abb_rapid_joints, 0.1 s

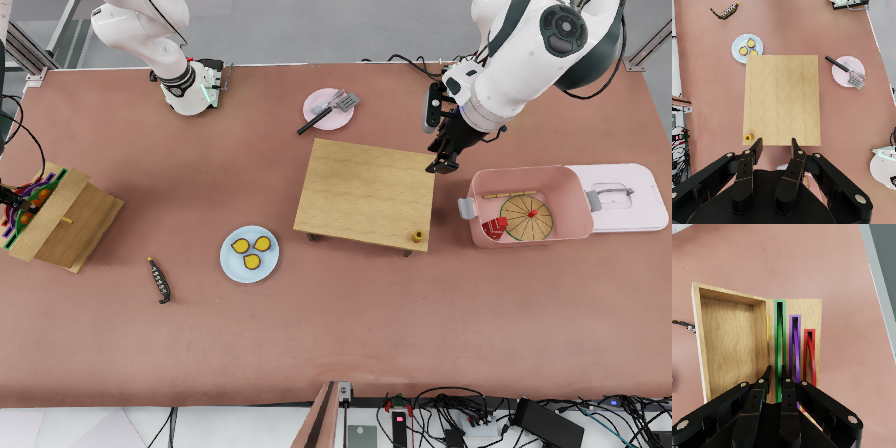R joints 22 16 -53 -114 16 122 -17, 521 -799 236, 2 1 -100, -38 -92 -2, 18. L joints -18 -4 -8 -112 -14 110 79, 475 236 382, -5 -24 -97, -98 18 0, 50. Camera 869 35 1046, -34 -2 -94, 0 100 -2
T_ROB_R: MoveAbsJ [21.6,15.5,-53.0,-113.8,16.1,122.5,-16.6], vmax, fine, tool0;
T_ROB_R: g_MoveTo 18.3;
T_ROB_L: MoveAbsJ [-17.7,-4.5,-8.3,-111.8,-14.1,110.4,78.8], vmax, fine, tool0;
T_ROB_L: g_MoveTo 50.5;

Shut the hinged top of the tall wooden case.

T_ROB_R: MoveAbsJ [21.6,15.3,-53.3,-113.9,15.5,121.9,-16.2], vmax, fine, tool0;
T_ROB_R: g_MoveTo 17.5;
T_ROB_L: g_MoveTo 49.8;
